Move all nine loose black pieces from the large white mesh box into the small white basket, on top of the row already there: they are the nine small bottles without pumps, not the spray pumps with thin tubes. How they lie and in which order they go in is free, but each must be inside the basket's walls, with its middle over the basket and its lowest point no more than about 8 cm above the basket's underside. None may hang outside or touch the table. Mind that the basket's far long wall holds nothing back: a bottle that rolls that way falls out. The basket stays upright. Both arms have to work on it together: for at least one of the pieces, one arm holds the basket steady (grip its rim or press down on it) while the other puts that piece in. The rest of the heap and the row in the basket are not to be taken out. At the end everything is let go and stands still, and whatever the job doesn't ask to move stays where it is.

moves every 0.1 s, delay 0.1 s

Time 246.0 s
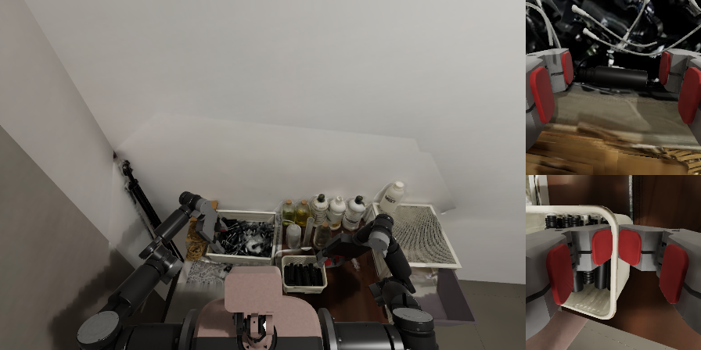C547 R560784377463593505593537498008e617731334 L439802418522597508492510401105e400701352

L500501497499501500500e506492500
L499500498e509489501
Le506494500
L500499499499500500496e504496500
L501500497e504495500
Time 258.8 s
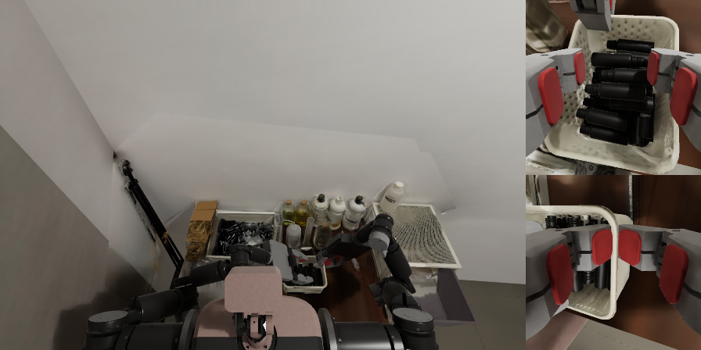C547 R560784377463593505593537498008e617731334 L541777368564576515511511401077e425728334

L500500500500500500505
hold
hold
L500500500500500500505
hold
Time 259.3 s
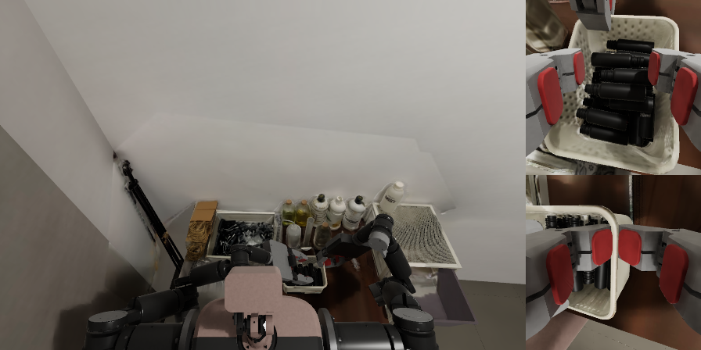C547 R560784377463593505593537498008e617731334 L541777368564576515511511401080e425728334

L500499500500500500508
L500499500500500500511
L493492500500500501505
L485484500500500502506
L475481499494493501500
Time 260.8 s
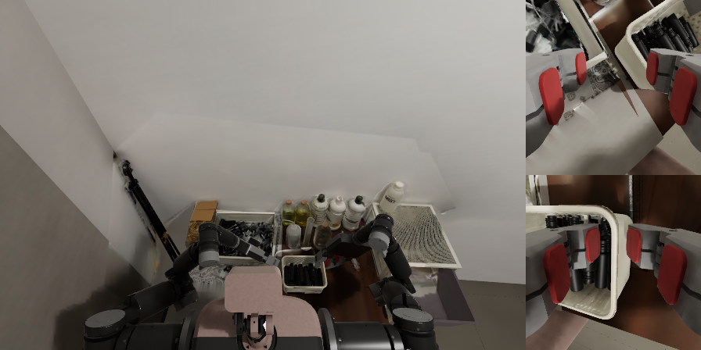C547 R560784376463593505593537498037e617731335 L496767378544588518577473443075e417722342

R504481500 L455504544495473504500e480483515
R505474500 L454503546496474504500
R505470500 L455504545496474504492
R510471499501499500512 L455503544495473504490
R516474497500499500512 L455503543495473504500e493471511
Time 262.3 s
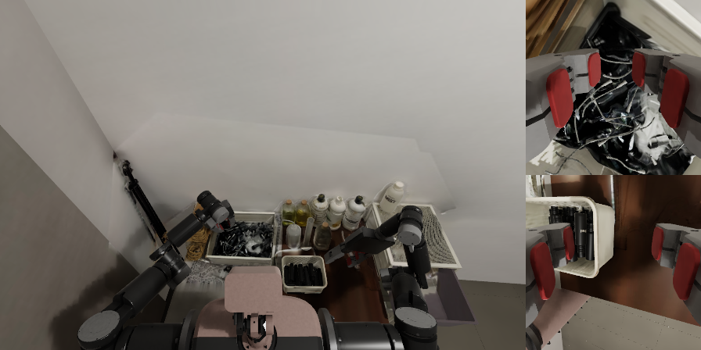C547 R575767372463593504593537499096e625720336 L444786430504596529589483543043e409703350

L498509500
L500502500
L500500500500500499506
hold
hold
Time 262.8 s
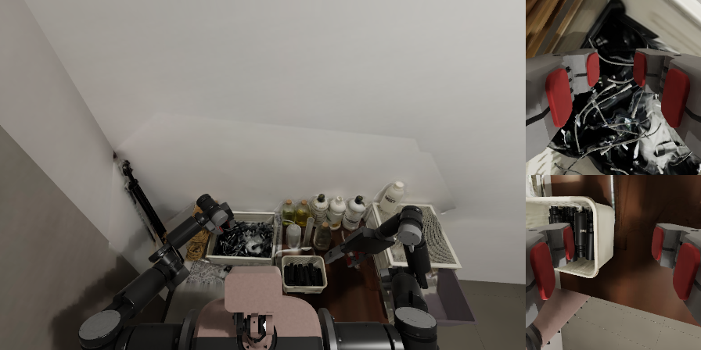C547 R575767372463593504593537499096e625720336 L443791430504596529589483543044e407706350

hold
L500499500500500500505
hold
hold
hold
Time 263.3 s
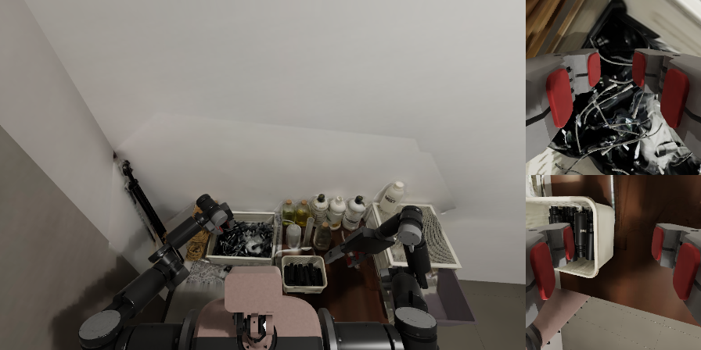C547 R575767372463593504593537499096e625720336 L442791430504596529589483543041e407707350

L500500500500500500505
hold
hold
hold
L501500500500500500506
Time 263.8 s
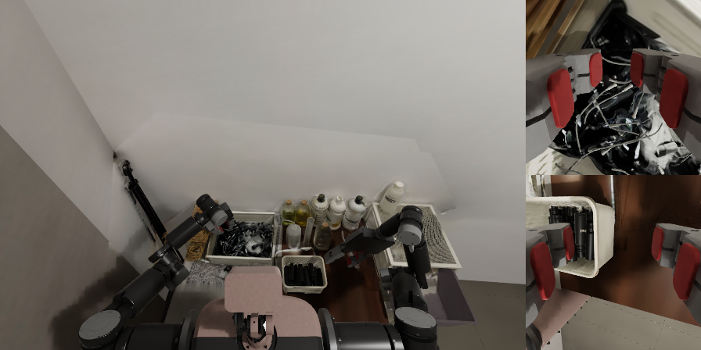C547 R575767372463593504593537499096e625720336 L442791430504596529589483543041e407707350

hold
hold
hold
L500500500500500500506
hold
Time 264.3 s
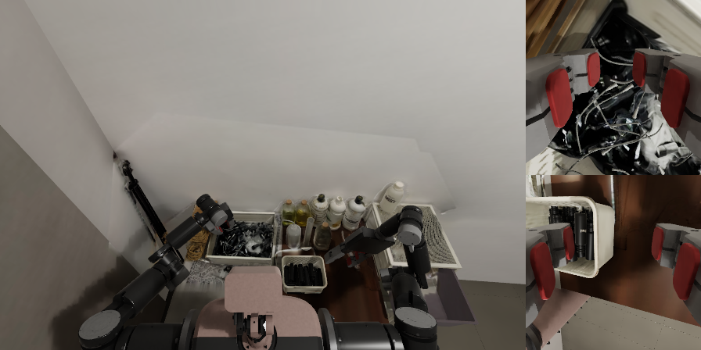C547 R575767372463593504593537499096e625720336 L442791430504596529589483543045e407707350

hold
hold
L500500500500500500506
hold
hold
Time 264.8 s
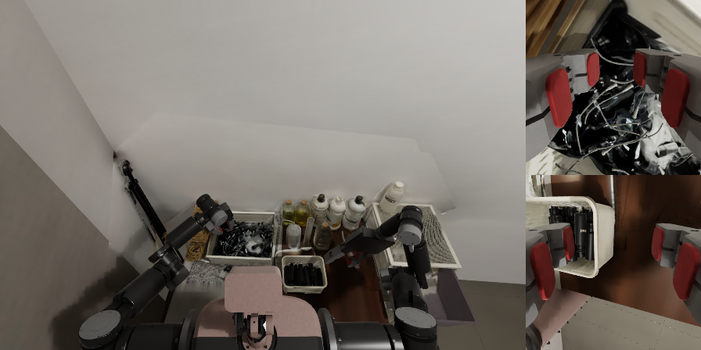C547 R575767372463593504593537499096e625720336 L442791430504596529589483543044e407707350

hold
L500500500500500500506
hold
hold
hold
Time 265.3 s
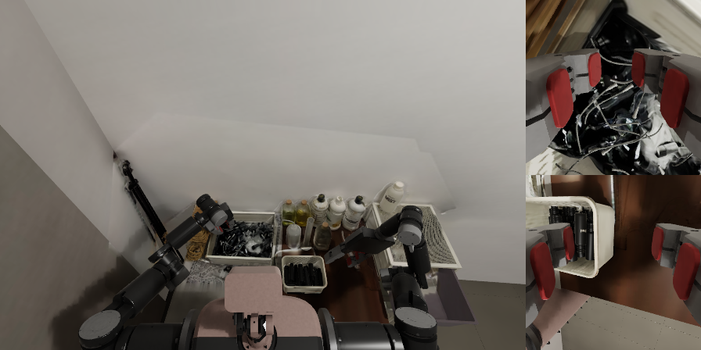C547 R575767372463593504593537499096e625720336 L442791430504596529589483543042e407707350

L500500500500500500506
hold
hold
hold
L500500500500500500506
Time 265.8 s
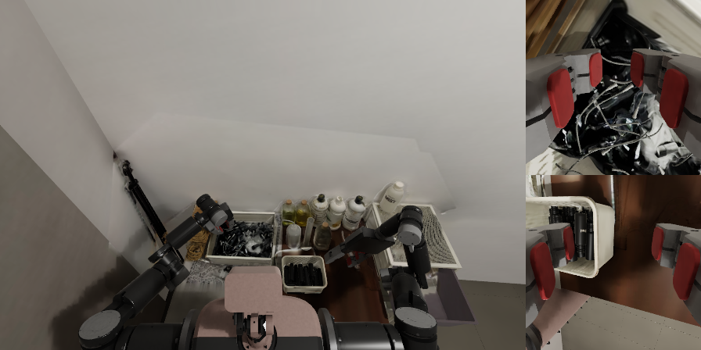C547 R575767372463593504593537499096e625720336 L442791430504596529589483543039e407707350

hold
hold
hold
L500500500500500500507
hold
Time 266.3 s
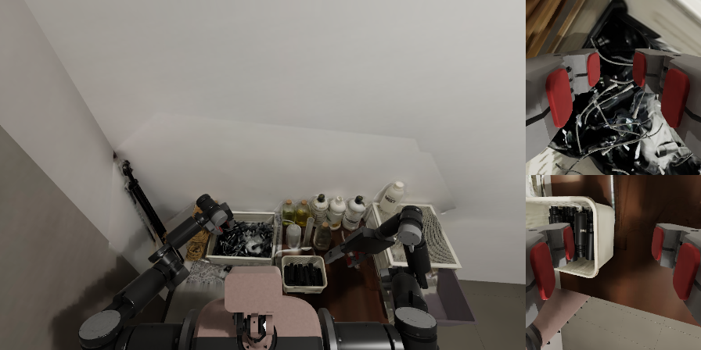C547 R575767372463593504593537499096e625720336 L442791430504596529589483543045e407707350

hold
hold
L500500500500500500506
hold
hold
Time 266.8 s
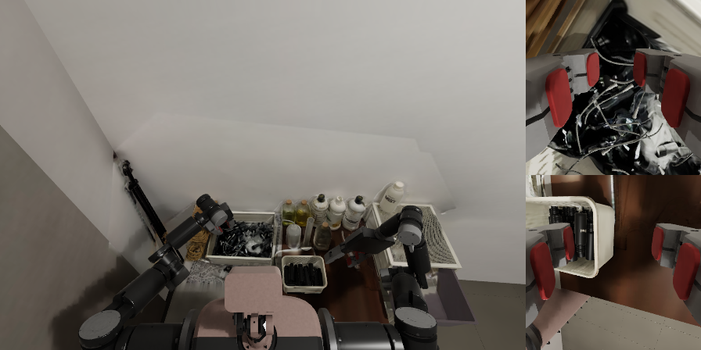C547 R575767372463593504593537499096e625720336 L442791430504596529589483543044e407707350

hold
L500500500500500500506
hold
hold
hold
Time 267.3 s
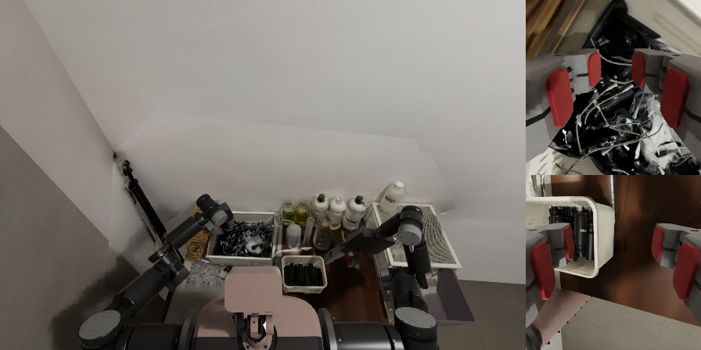C547 R575767372463593504593537499096e625720336 L442791430504596529589483543042e407707350

L500500500500500500506
hold
hold
hold
L500500500500500500506
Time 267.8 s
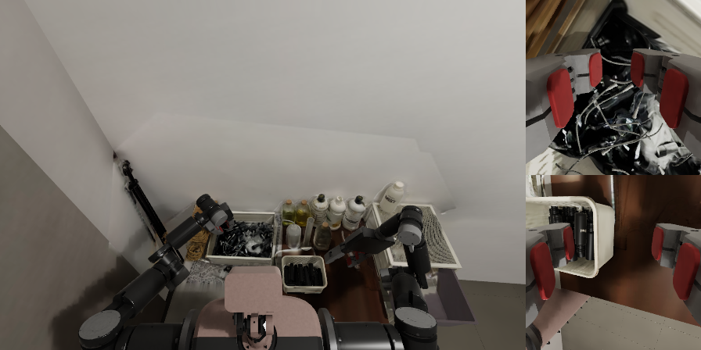C547 R575767372463593504593537499096e625720336 L442791430504596529589483543042e407707350

hold
hold
hold
L500500500500500500506
hold
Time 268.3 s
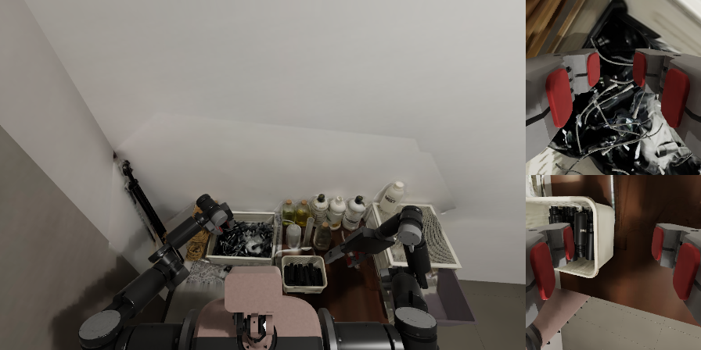C547 R575767372463593504593537499096e625720336 L442791430504596529589483543045e407707350

hold
hold
L500500500500500500506
hold
hold
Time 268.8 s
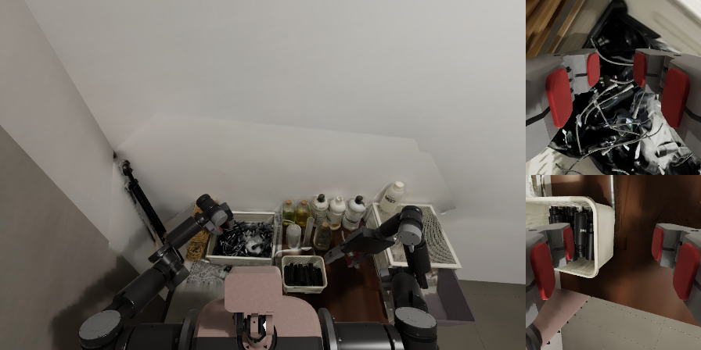C547 R575767372463593504593537499096e625720336 L442791430504596529589483543043e407707350

hold
L500500500500500500507
hold
hold
hold
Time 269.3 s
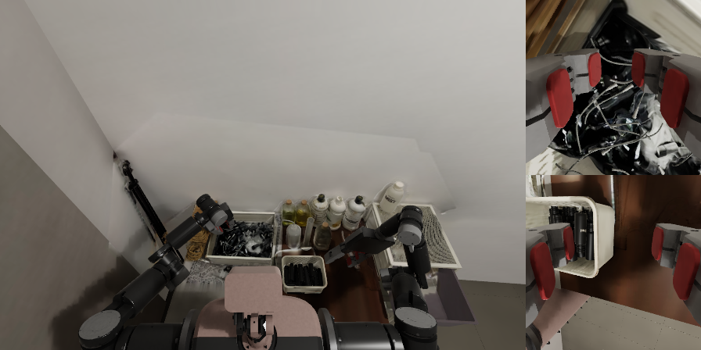C547 R575767372463593504593537499096e625720336 L442791430504596529589483543041e407707350

L500500500500500500505
hold
hold
hold
L500500500500500500506
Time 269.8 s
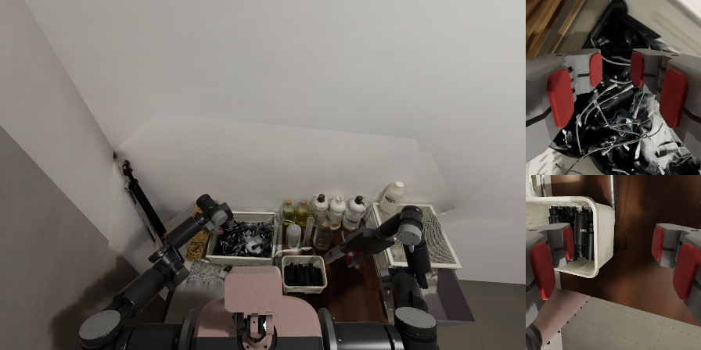C547 R575767372463593504593537499096e625720336 L442791430504596529589483543039e407707350

hold
hold
hold
L500500500500500500507
hold
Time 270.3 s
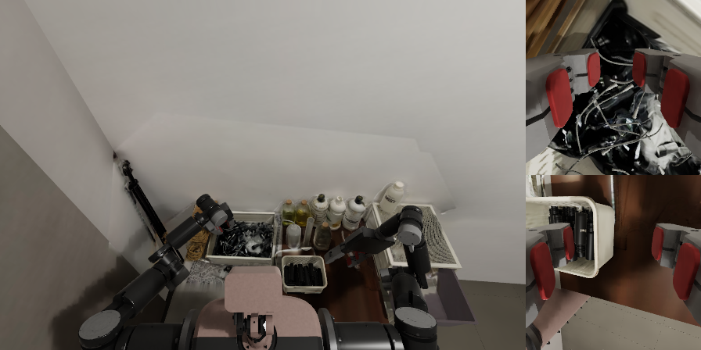C547 R575767372463593504593537499096e625720336 L442791430504596529589483543045e407707350

hold
hold
L500500500500500500505
hold
hold
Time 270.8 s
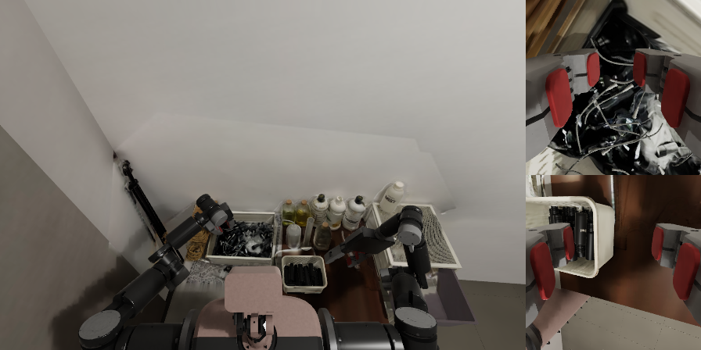C547 R575767372463593504593537499096e625720336 L442791430504596529589483543045e407707350

hold
L500500500500500500507
hold
hold
hold
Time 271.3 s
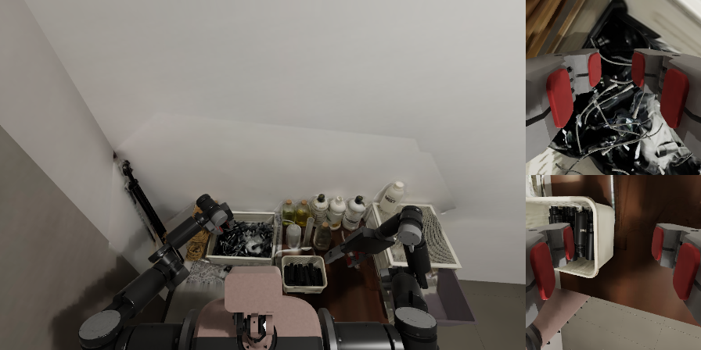C547 R575767372463593504593537499096e625720336 L442791430504596529589483543041e407707350

L500500500500500500505
hold
hold
hold
L500500500500500500507
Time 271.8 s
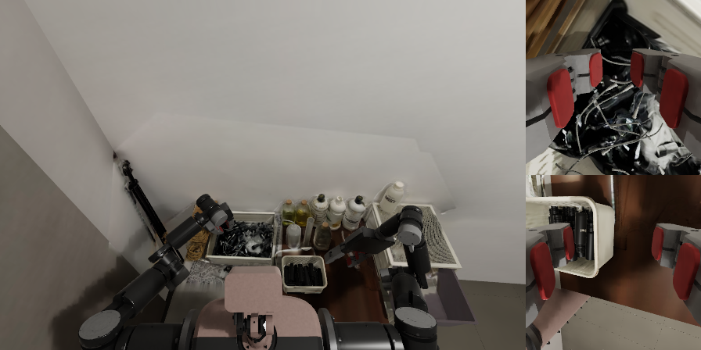C547 R575767372463593504593537499096e625720336 L442791430504596529589483543039e407707350

hold
hold
hold
L500500500500500500506
hold
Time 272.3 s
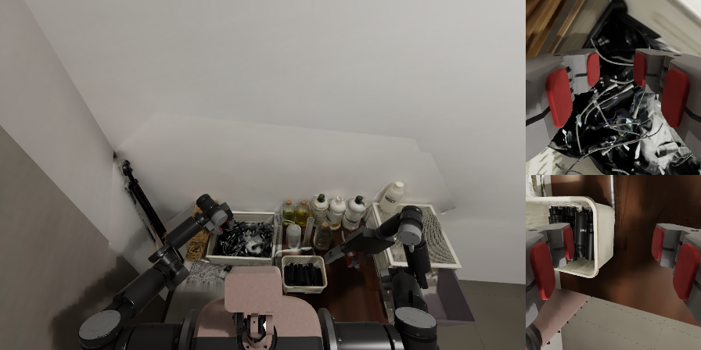C547 R575767372463593504593537499096e625720336 L442791430504596529589483543045e407707350

hold
hold
L500500500500500500505
hold
hold
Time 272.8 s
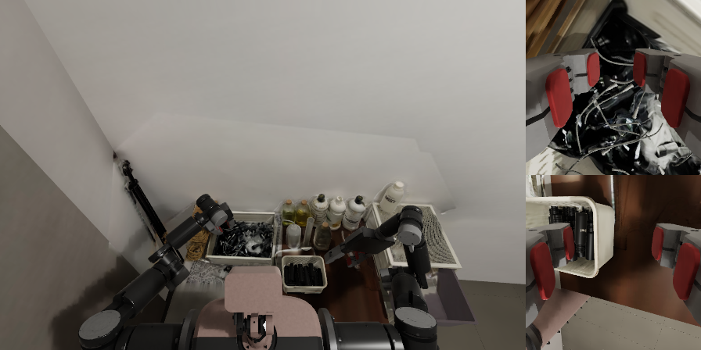C547 R575767372463593504593537499096e625720336 L442791430504596529589483543043e407707350

hold
L500501500500500500506
hold
hold
hold
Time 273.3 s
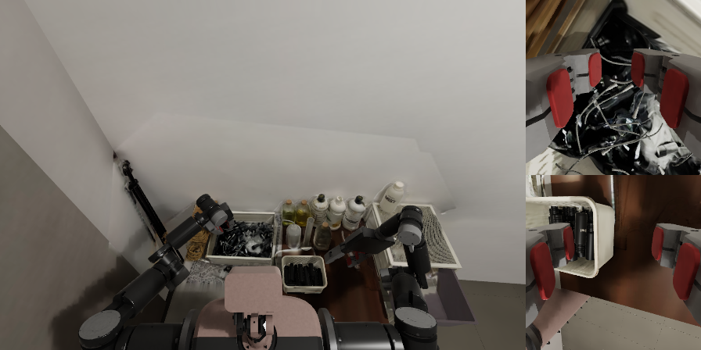C547 R575767372463593504593537499096e625720336 L442791430504596529589483543041e407707350

L500500500500500500506
hold
hold
hold
L500500500500500500505
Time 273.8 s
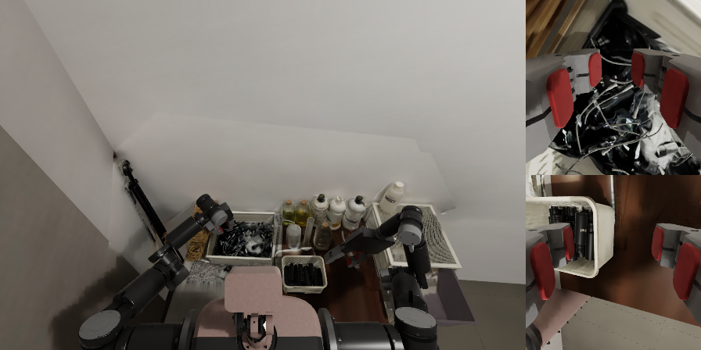C547 R575767372463593504593537499096e625720336 L442791430504596529589483543041e407707350

hold
hold
hold
L500500500500500500506
hold
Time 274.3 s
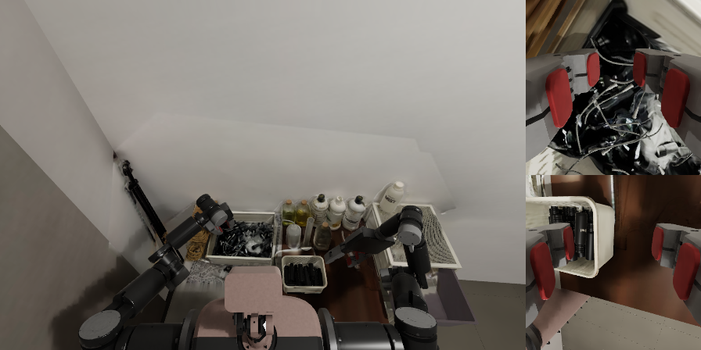C547 R575767372463593504593537499096e625720336 L442791430504596529589483543045e407707350

hold
hold
L500500500500500500506
hold
hold
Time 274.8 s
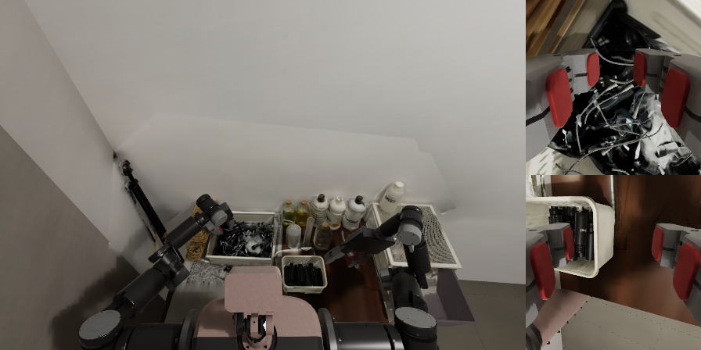C547 R575767372463593504593537499096e625720336 L442791430504596529589483543043e407707350

hold
L500500500500500500505
hold
hold
hold
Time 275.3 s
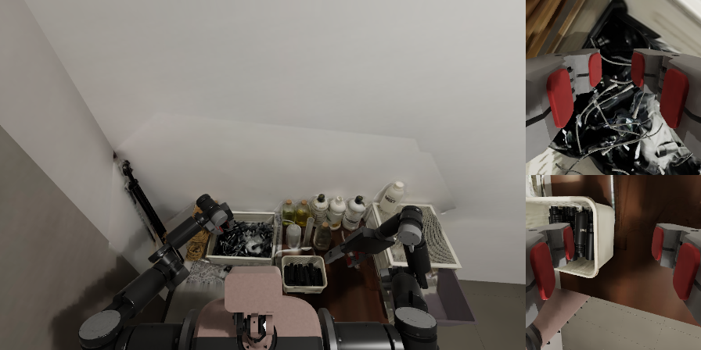C547 R575767372463593504593537499096e625720336 L442791430504596529589483543040e407707350

L500500500500500500505
hold
hold
hold
L500500500500500500506
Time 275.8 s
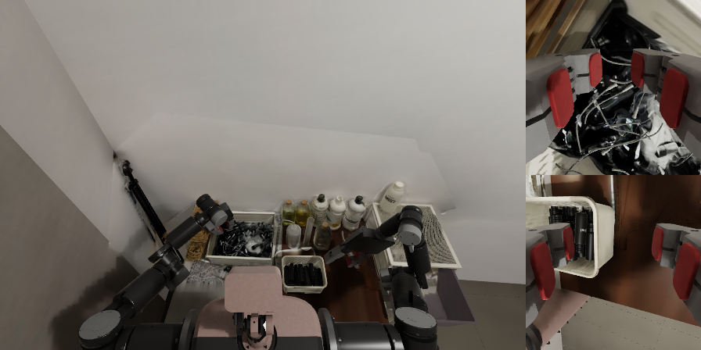C547 R575767372463593504593537499096e625720336 L442791430504596529589483543042e407707350

hold
hold
hold
L500500500500500500505
hold
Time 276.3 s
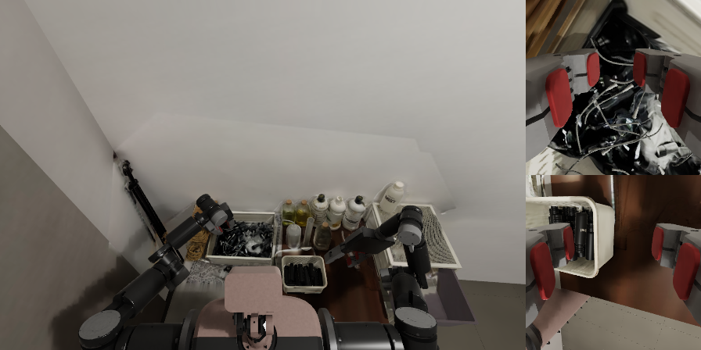C547 R575767372463593504593537499096e625720336 L442791430504596529589483543045e407707350

hold
hold
L500499500500500500506
hold
hold
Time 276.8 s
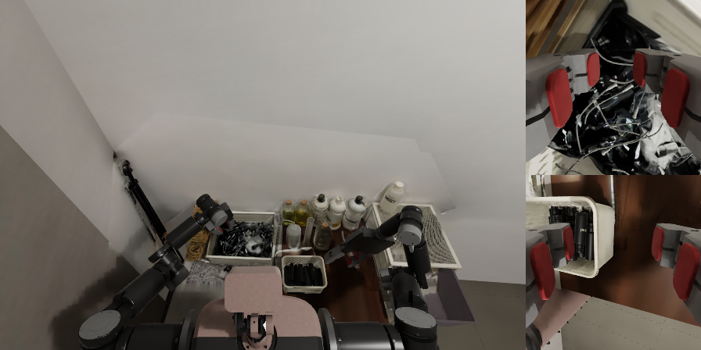C547 R575767372463593504593537499096e625720336 L442791430504596529589483543043e407706350

hold
L504501495496491496505
L508502490492483491500
L511500488491480489500
L510501487490479489500
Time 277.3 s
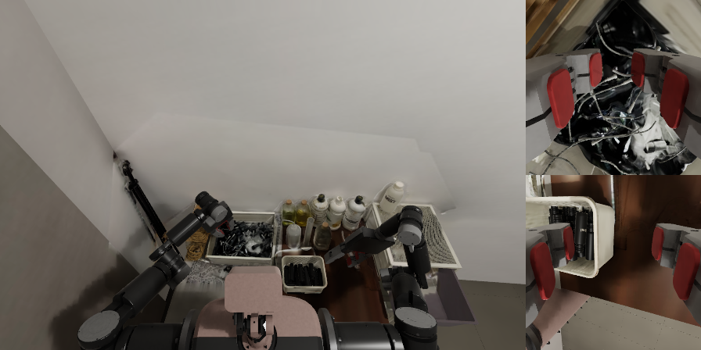C547 R575767372463593504593537499096e625720336 L443793427507597523581481556040e409703350

L508505491492484491505
L505508494495488494500
L503511496498494497500
L502512499
L500506500501500500505e489516502
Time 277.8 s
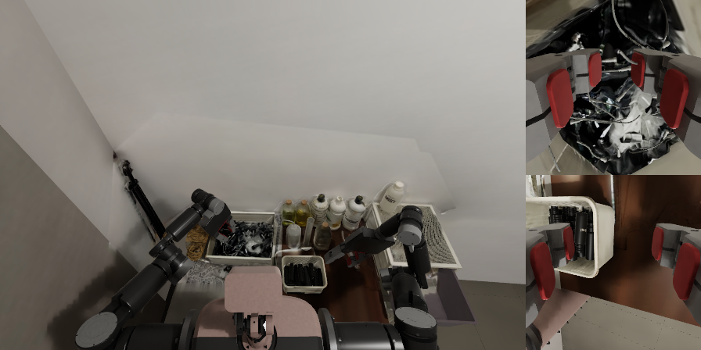C547 R575767372463593504593537499096e625720336 L447796424516598515561478576043e411695351

L500503499e490511502
L498502500
hold
hold
hold
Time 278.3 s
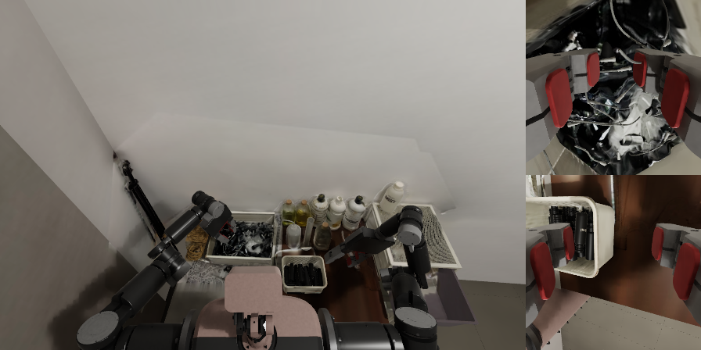C547 R575767372463593504593537499096e625720336 L448797424516597516561478576045e408699351

hold
hold
hold
hold
hold
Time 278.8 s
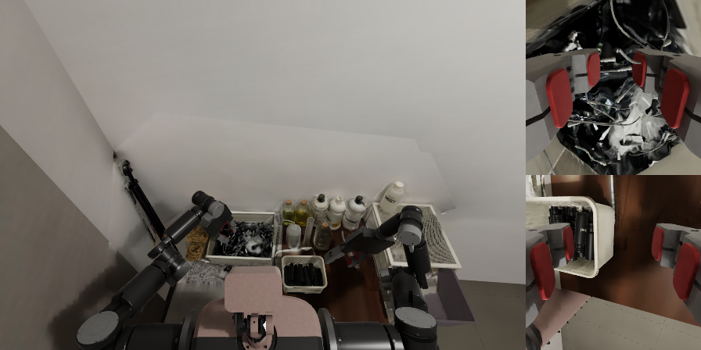C547 R575767372463593504593537499096e625720336 L448797424516597516561478576044e408699351

hold
L500500500500500500505
hold
hold
hold
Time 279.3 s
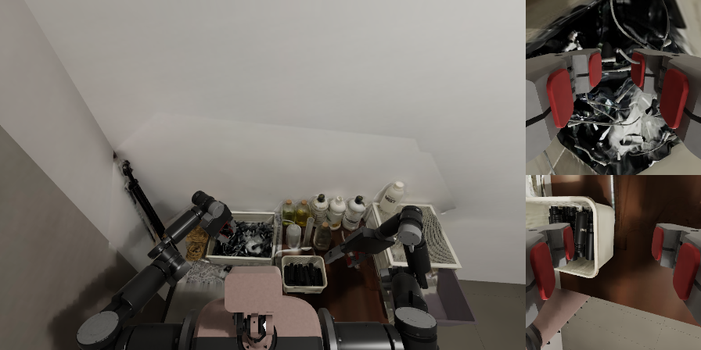C547 R575767372463593504593537499096e625720336 L448797424516597516561478576040e408699351

hold
hold
hold
hold
hold
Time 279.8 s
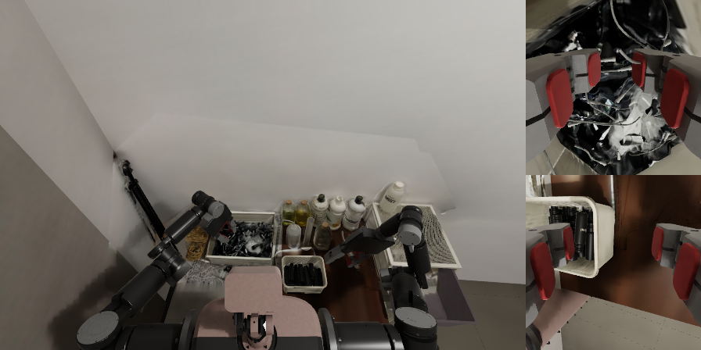C547 R575767372463593504593537499096e625720336 L448797424516597516561478576044e408699351

hold
hold
hold
hold
hold
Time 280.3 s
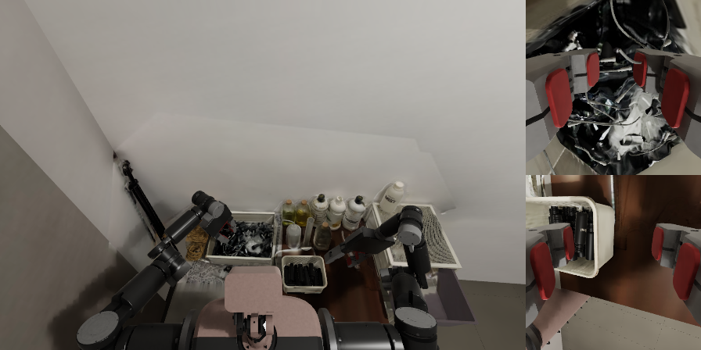C547 R575767372463593504593537499096e625720336 L448797424516597516561478576046e408699351

hold
hold
hold
hold
hold
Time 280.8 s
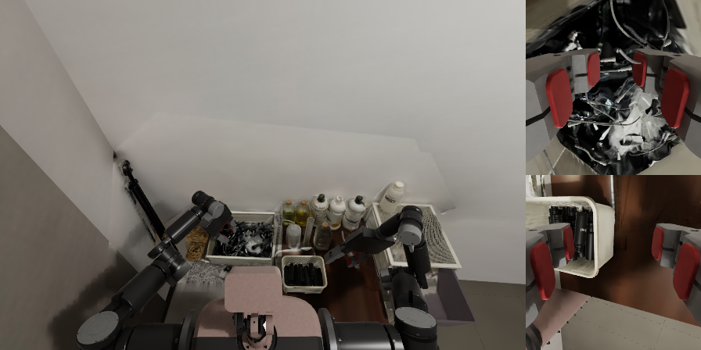C547 R575767372463593504593537499096e625720336 L448797424516597516561478576042e408699351

hold
hold
hold
hold
hold
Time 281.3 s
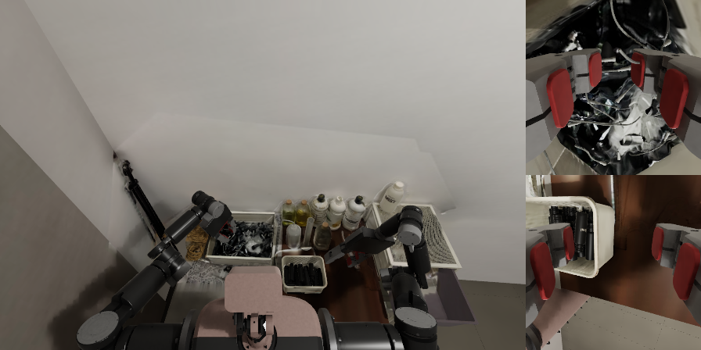C547 R575767372463593504593537499096e625720336 L448797424516597516561478576041e408699351

hold
hold
hold
hold
hold
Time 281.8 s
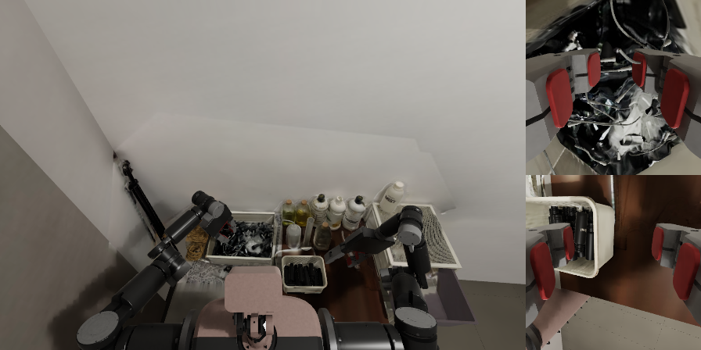C547 R575767372463593504593537499096e625720336 L448797424516597516561478576045e408699351

hold
hold
hold
hold
hold
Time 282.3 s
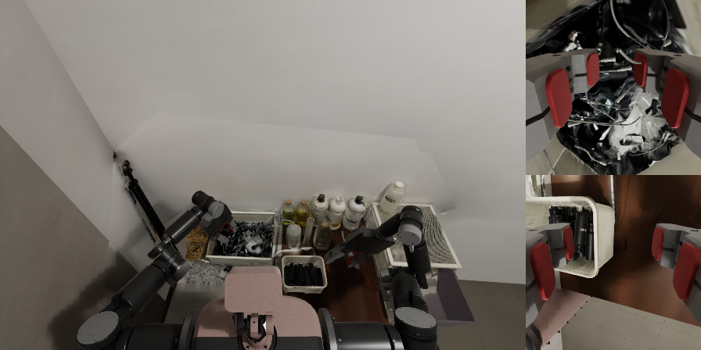C547 R575767372463593504593537499096e625720336 L448797424516597516561478576045e408699351

hold
hold
hold
hold
hold
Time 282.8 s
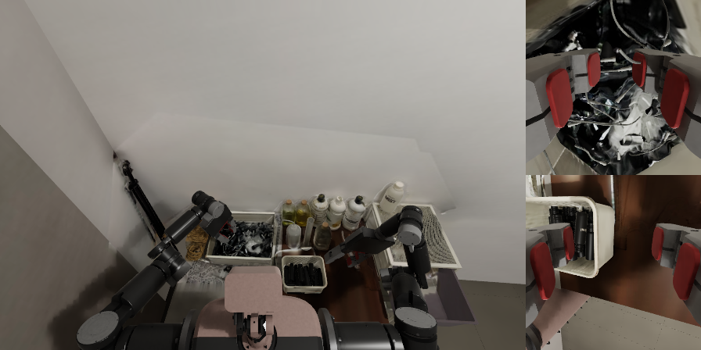C547 R575767372463593504593537499096e625720336 L448797424516597516561478576042e408699351

L501500500500500500505
hold
hold
hold
L500500500500500500505
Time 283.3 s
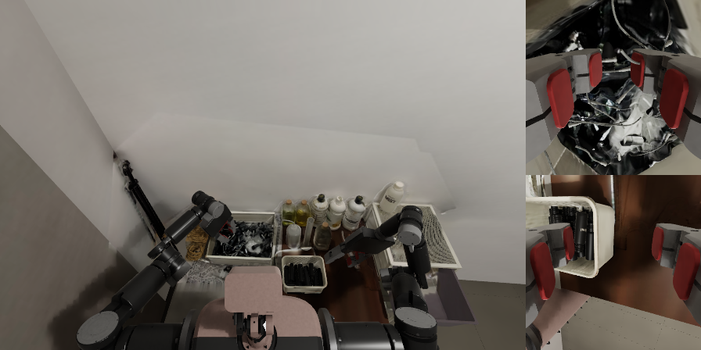C547 R575767372463593504593537499096e625720336 L447798423516597516561478576041e408699351

hold
hold
hold
L500500500500500500505
hold
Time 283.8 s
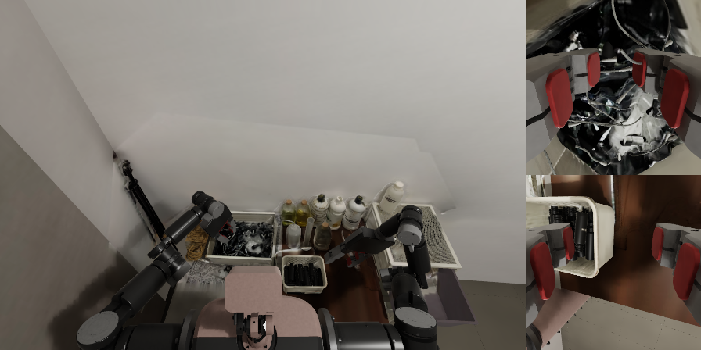C547 R575767372463593504593537499096e625720336 L447798423516598516561478576045e408699351

hold
hold
L499500500500500500505
hold
hold
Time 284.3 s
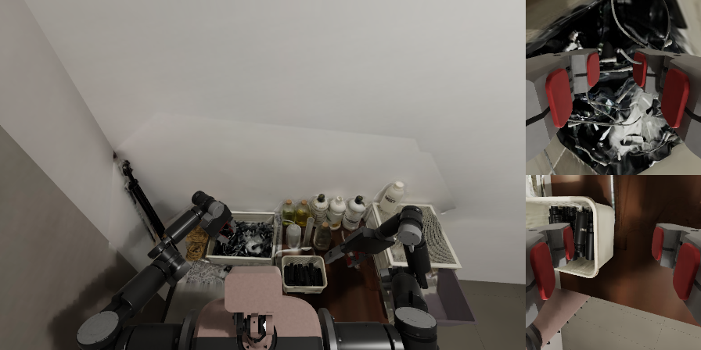C547 R575767372463593504593537499096e625720336 L448797424516597516561478576044e408699351

hold
L500500500500500500505
hold
hold
L500501500
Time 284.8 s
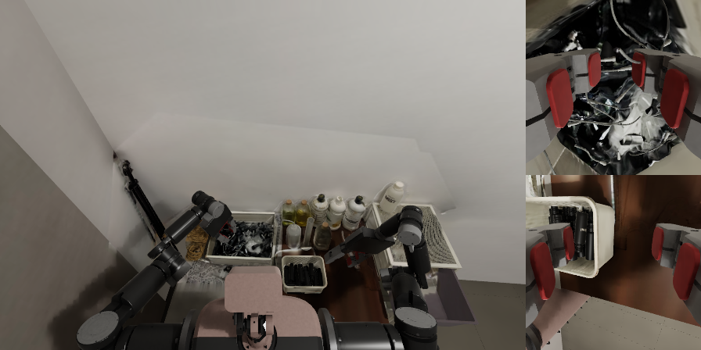C547 R575767372463593504593537499096e625720336 L448797424516597516561478576042e408699351

L500502500
L500502500
L499502500
L499503500
L500503500
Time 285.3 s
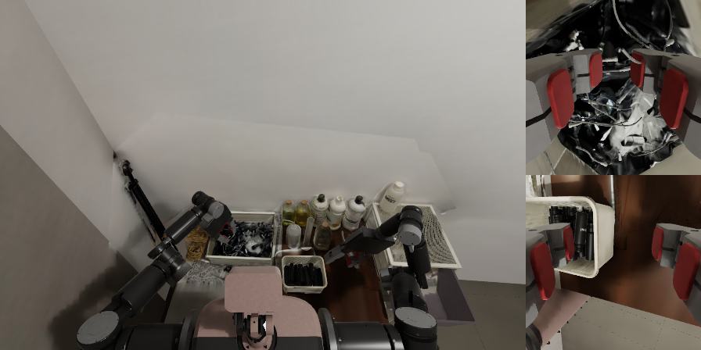C547 R575767372463593504593537499096e625720336 L447798423516598516561478576041e408700351

L500503500
L499502500
L499502500
L499503501
L500503500
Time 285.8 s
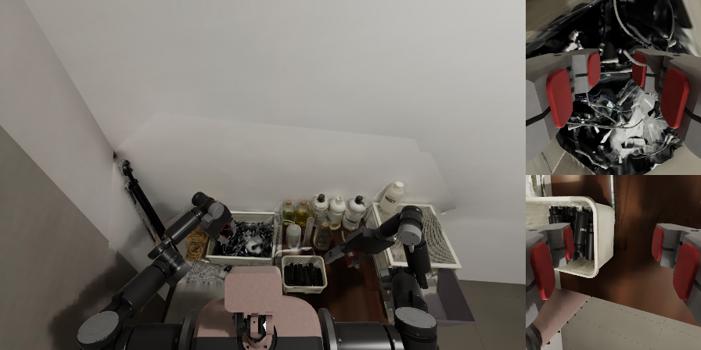C547 R575767372463593504593537499096e625720336 L447800423516597516560478577044e408700351

L500502500
L500502500
L499502500
hold
L500502500
